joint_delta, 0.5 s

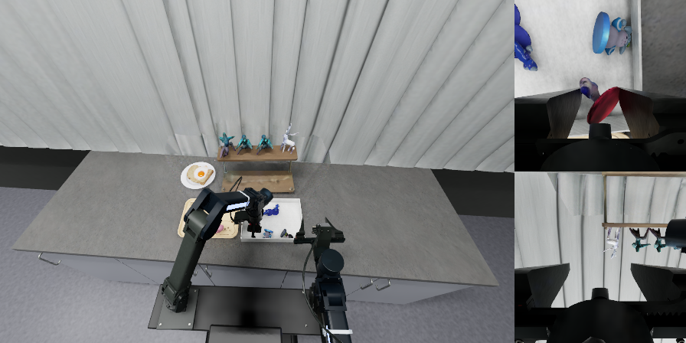R joints 1 4 3 -3 -1 0, 244 -236 276, 100 3 -6, -3 100 -1, 84. L joints -40 127 84 -44 0 -122, 316 -20 69, 0 -4 -100, -99 12 -1, 40. Camera -107 -34 987, 63 2 -77, 2 -100 0

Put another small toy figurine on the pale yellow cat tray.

L551448415536505503460
